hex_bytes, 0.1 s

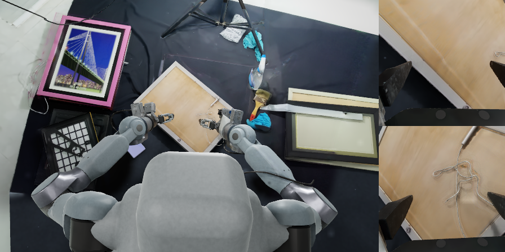R 110 1393 446, -35 82 45, 91 41 -3, 101. L -96 1394 468, 33 83 44, 92 -40 5, 101. Camera 1490, 1 96 29, 100 -1 0

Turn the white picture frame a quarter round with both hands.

88383283E8247F77D600077C8417EB8178057C8000
